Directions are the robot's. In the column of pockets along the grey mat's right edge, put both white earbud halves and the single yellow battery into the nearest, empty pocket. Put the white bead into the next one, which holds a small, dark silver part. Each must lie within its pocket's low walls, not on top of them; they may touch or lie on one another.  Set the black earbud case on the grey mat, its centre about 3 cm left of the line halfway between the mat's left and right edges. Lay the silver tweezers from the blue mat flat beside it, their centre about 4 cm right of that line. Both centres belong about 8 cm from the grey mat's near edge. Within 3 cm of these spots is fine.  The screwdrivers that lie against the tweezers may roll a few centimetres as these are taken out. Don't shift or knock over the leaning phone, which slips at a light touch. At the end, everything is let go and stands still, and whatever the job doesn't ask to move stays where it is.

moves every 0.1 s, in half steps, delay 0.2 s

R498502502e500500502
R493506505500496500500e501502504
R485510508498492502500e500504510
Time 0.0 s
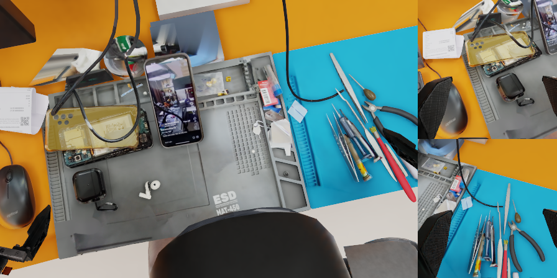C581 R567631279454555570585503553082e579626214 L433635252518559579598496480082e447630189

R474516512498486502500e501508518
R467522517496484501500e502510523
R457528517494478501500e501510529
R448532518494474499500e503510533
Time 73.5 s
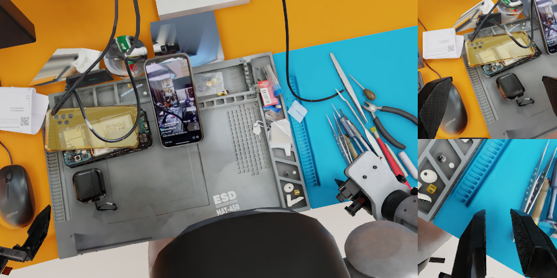C581 R555667261467582546575493566021e585586238 L433635252518559579598496480082e447630189

R520504501500524502500
R518504501500522502500
R518506501500522502500
R518508499500522502500
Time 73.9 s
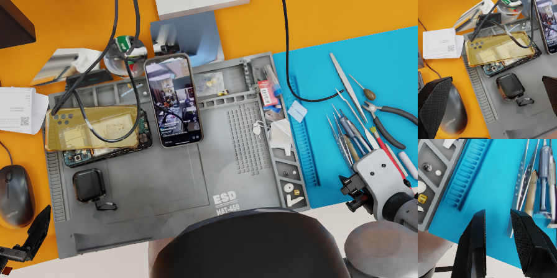C581 R557667262471581552584496554021e586587239 L433635252518559579598496480082e447630189

R516510499500520502500
R518508499500518500500
R518508499500518500500
R518510499498520500500
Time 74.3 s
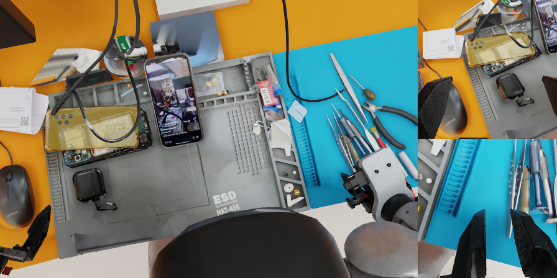C581 R558667263475579556590498544021e586590241 L433635252518559579598496480082e447630189

R516510499498520502500
R518510499500518500500
R517508497500512498500
R512504498498506498500e501502492
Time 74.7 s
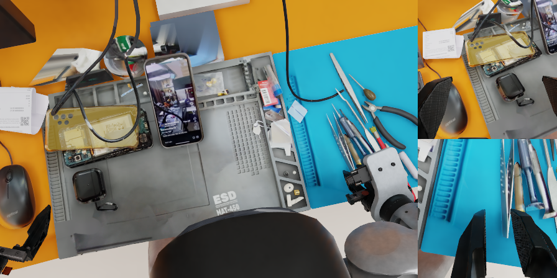C581 R560669264479578558594499534021e586592243 L433635252518559579598496480082e447630189

R509502495e502496490
hold
R499500506
R504502499
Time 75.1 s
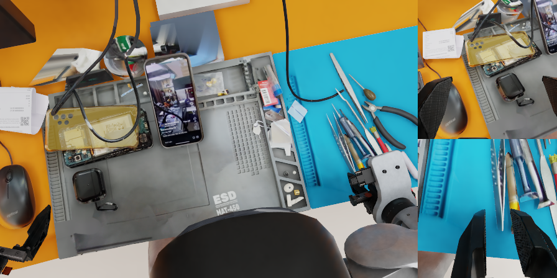C581 R562669263482579559595499530021e586593242 L433635252518559579598496480082e447630189

R505504493
R505504493
R505502497
hold
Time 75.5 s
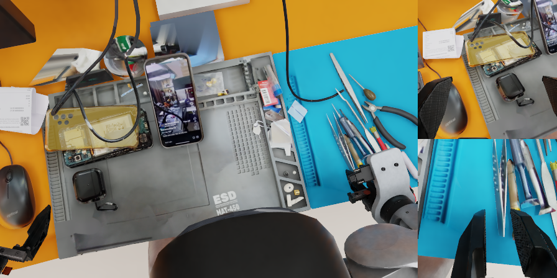C581 R561669264482579559595499531021e586593243 L433635252518559579598496480082e447630189

hold
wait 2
R498506500
R498510500
R498512502
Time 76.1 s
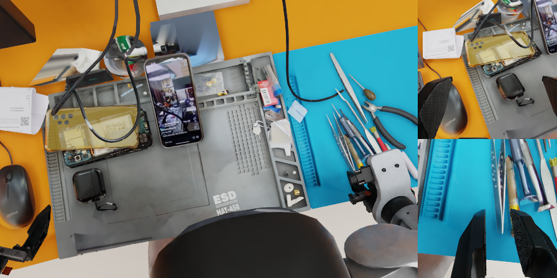C581 R562670263482579558595499530021e587593243 L433635252518559579598496480082e447630189

R497508504
R497510504
R500510502
R500508502
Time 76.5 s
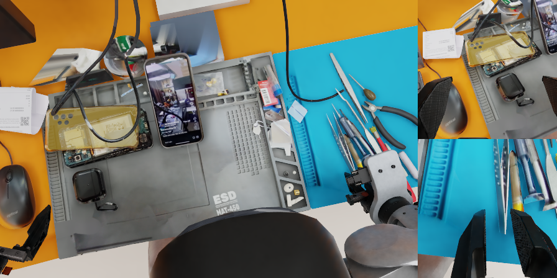C581 R561672263482580558595499531021e587595243 L433635252518559579598496480082e447630189

R503502505
R505500505
R507500505
R509500506
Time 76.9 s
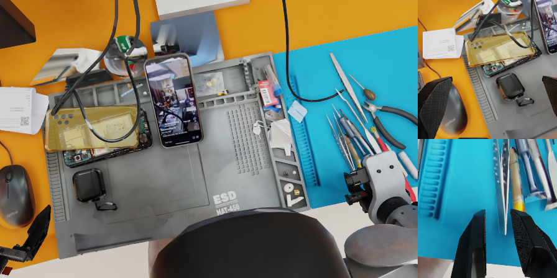C581 R562673263482580558595499531021e587597244 L433635252518559579598496480082e447630189

R509500506
R507502505
R504506503
R502510502
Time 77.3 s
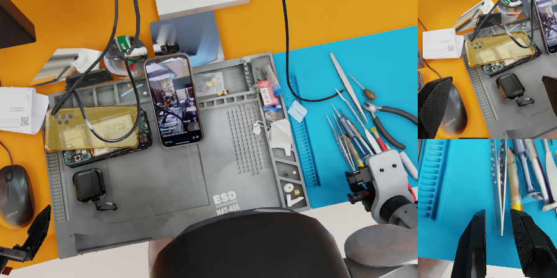C581 R562673263481579558595500532021e587597244 L433635252518559579598496480082e447630189

R502510500
R504506501
R506502501
R506500501
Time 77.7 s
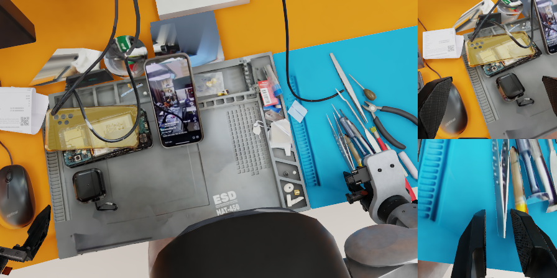C581 R562674264480579558595500532021e587598245 L433635252518559579598496480082e447630189

R506500501
R504502501
hold
hold
hold
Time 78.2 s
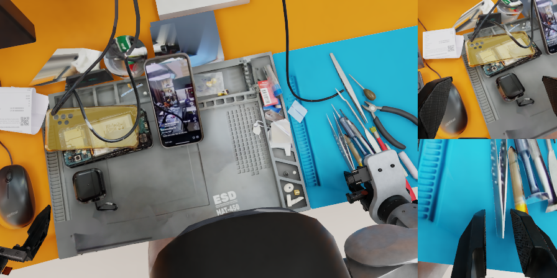C581 R563674264482579559595499531021e587598245 L433635252518559579598496480082e447630189

R496500499
R496500499
R496500499500500502479
R496498499500500502479
